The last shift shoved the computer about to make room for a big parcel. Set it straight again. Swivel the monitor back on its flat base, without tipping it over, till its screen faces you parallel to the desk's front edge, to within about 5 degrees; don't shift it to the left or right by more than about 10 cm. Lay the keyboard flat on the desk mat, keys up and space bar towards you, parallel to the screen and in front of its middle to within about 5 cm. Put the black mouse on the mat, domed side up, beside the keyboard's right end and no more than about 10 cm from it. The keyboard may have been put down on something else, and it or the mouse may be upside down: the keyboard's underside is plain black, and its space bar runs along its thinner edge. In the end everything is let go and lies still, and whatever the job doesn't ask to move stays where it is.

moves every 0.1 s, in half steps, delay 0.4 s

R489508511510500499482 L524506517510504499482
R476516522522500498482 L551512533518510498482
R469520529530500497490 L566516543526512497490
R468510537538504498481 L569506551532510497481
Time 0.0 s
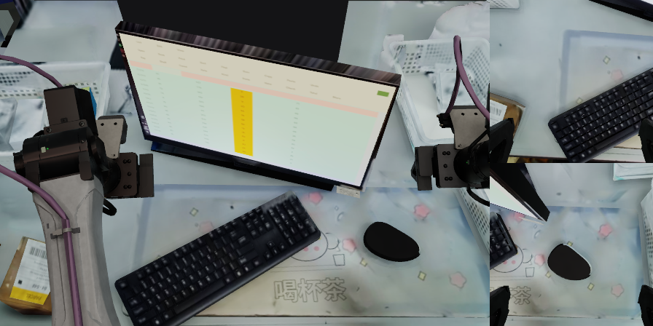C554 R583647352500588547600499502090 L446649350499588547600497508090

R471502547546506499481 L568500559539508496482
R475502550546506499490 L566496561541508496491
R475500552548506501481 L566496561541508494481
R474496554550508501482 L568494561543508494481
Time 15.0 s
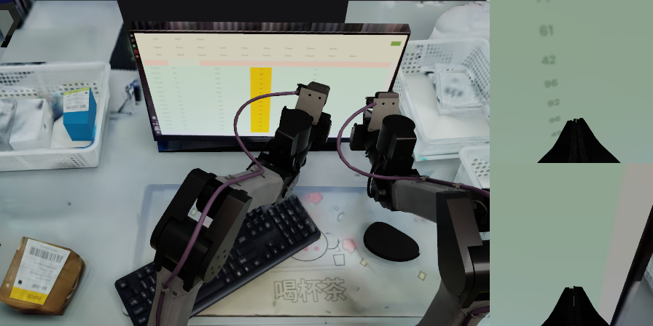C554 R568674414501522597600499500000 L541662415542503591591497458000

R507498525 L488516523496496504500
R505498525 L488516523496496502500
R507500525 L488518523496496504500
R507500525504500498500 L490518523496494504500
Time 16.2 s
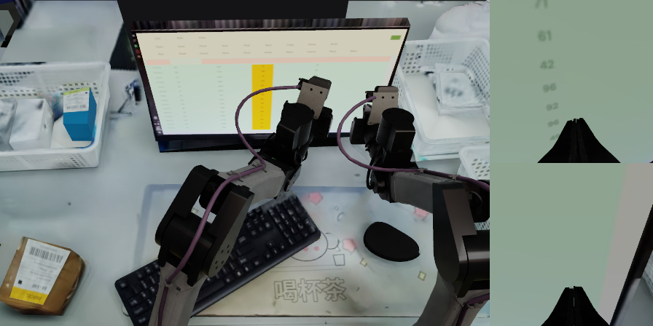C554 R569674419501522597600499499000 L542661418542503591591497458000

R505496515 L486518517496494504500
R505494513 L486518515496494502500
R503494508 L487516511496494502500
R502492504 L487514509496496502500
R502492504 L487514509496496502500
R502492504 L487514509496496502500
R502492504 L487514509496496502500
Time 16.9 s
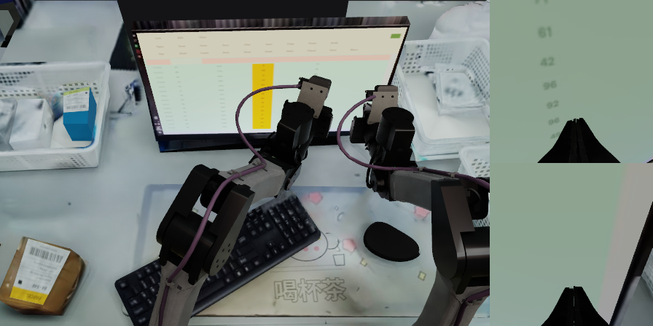C554 R569675420501522598600499499000 L542662419542503591591497458000

R502492504 L487514509496496502500
R502492504 L487514507496496502500
R502492504 L489514507496496502500
R502494502 L489514507496496502500
R502494502 L489512507496496502500
R502494502 L489512507496496502500
R502494502 L489512505
R502494502 L489512505
R502494502 L489512505
R502494502 L489512505
R502494502 L489512505
R502494500 L489510505
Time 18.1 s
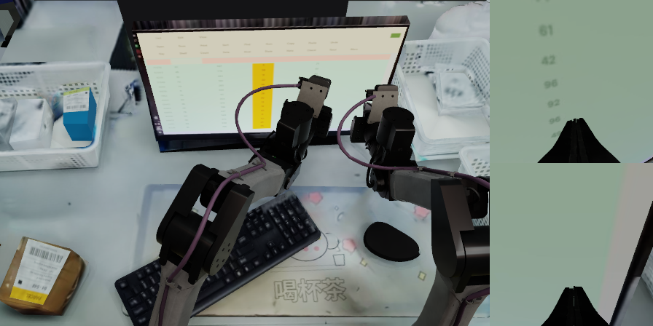C554 R569675420500521598600499500000 L542662419542504590591497458000

R502494500 L492510503
R502494500 L492508503
R502494500 L492508503
R502496500 L492508503
R502494500 L492508503
R502494500 L492508503
R502494500 L492508503
R502494500 L492508503
R502496500 L494508503
R500496500 L492508503
R500492476 L492504479
R501490450 L495502453
R501488428 L495498431
R499482409 L509468410504502496500
R497482427494498495518 L505428412511510493500
R494496445485496490518 L488412418511514491500
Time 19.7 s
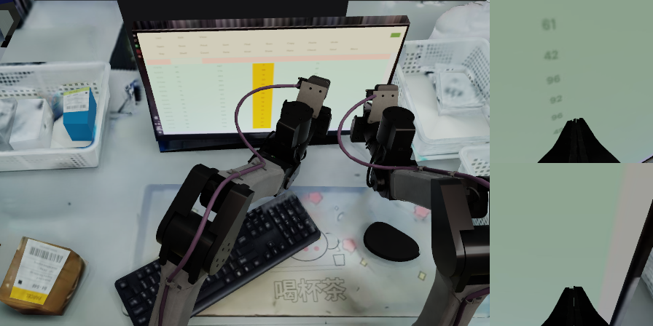C554 R569675420500521598600499500000 L540664419541506591591498459000

R492520457473494485513 L475422427507518493500
R494538463471494487500 L488436440505520492500
R492542461469494487519 L482454444500520496500
R492536459467492485519 L482468438498522498500
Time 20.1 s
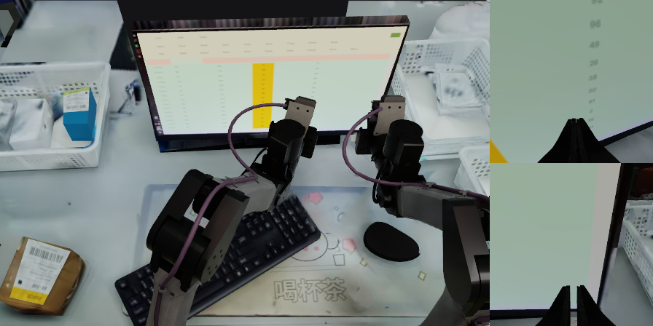C554 R570672410500521598600498500010 L532674412532517593594501467000

R492530457466492482510 L475474429496524500500
R492518463473494487500 L492464441500524496500
R492520459473492485518 L492462443500524496500
R493528455469492485518 L490466439500526498500
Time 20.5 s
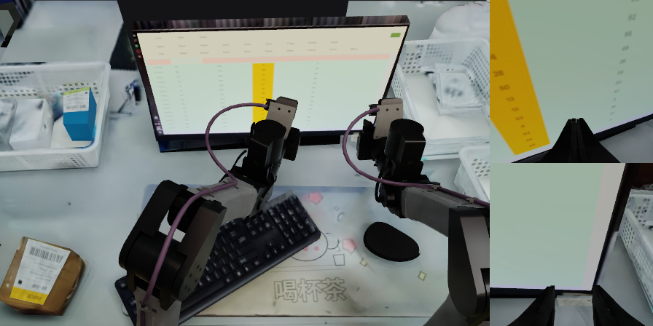C554 R570676407501531595600492502030 L521671407530520593595501469000

R491530451466490482510 L477476429498526500500
R490520457471492487500 L492470441502526498500
R493520455471492485519 L496472441502526498500
R493524449467492485519 L496476437500526500500
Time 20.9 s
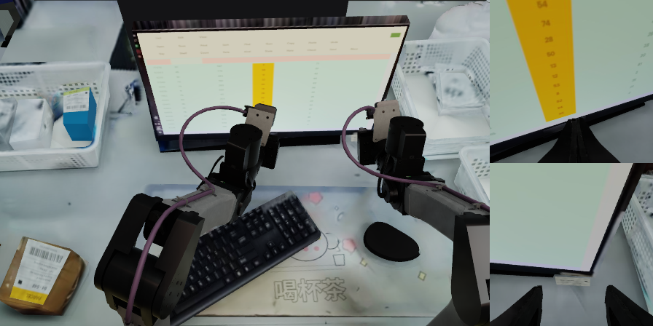C554 R570679404501542591599485506048 L510673402530528591595500469000

R494526445466492482510 L481484430498526500500
R493520451471492485500 L496476441502524498500
R493520447471492485518 L498478443502524498500
R492522445467492485518 L498484439500526500500
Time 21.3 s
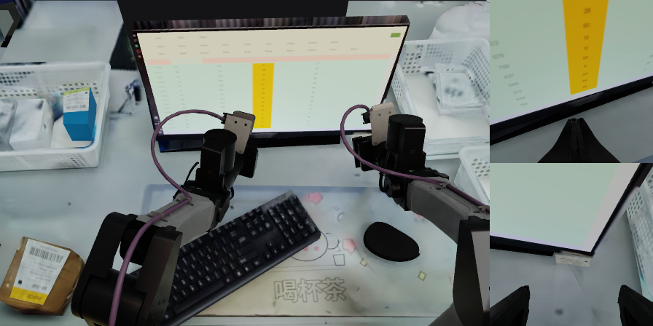C554 R571682401501553585597480511066 L499675397530534589595500468000

R492522441466490482510 L483490432498526500500
R491516447471492485500 L496484443502524500500
R494520443469492485500 L502486442502526498500
R494522439468490483500 L500492438502526500500
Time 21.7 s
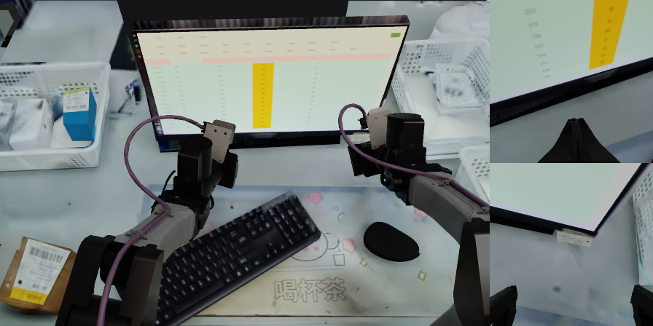C554 R571685397503563578595475517084 L489677391529540587595500468000

R494522437466490482500 L485498430500524500500
R494520443469492485500 L500490444502524498500
R494524439467492485500 L506490444502526498500
R496526437466490482500 L504496442502528498500
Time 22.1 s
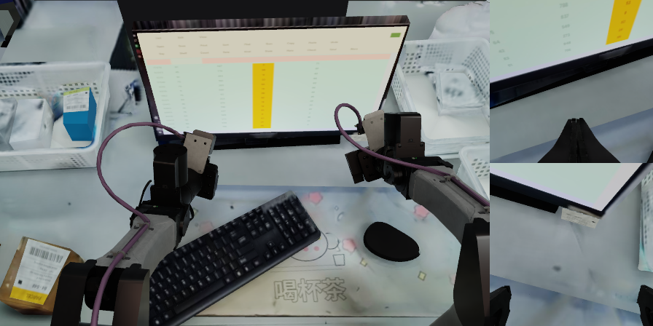C554 R572687393505571570593472523088 L479680385528546584595500469000

R497532433462490482500 L491502433502526500500
R498530439465490484500 L506496444504526498500
R498534438463490484500 L512496445504526498500
R499538434460490482500 L508498443504526498500
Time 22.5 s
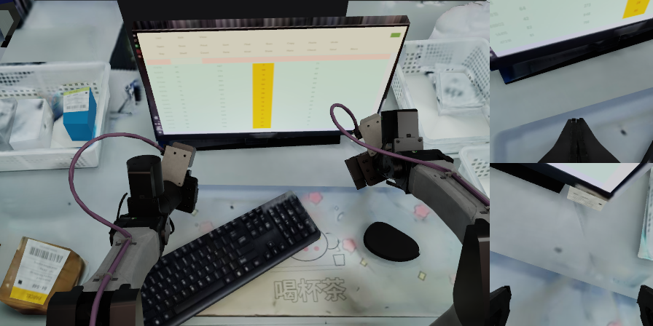C554 R572688389508578562590468529088 L469683378527551582595499470000

R499538430456490481500 L493502435504522500500
R499532436461490484500 L507498448506524501500
R501530432461490484500 L511498449506524499500
R501530428460490482500 L510502447504524498500
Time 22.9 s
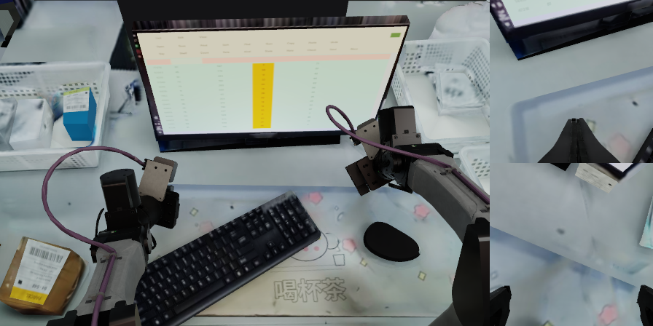C554 R573690384511584554587466535088 L460686370525555579596499470000

R502530424458488482500 L494506437504520500500
R501528432461490484500 L511500453506524499500
R503526428460490482500 L515500451506524499500
R504522426460490482500 L511502449508524499500
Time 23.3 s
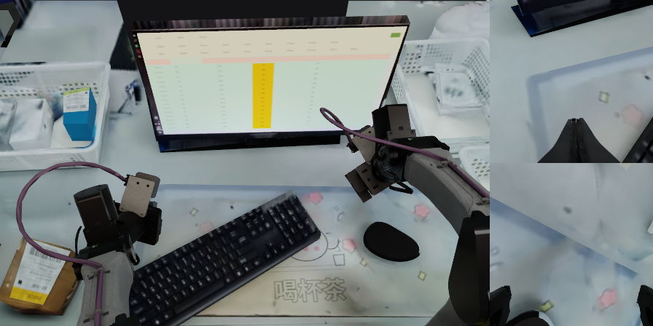C554 R573692380514589544584466542088 L451690362523559577596499473000

R504522422456488479500 L498504439506518501500
R506520426461490484500 L513500455508520499500
R508518426459490484500 L519500456510522499500
R508518422458490482500 L515502451510522499500
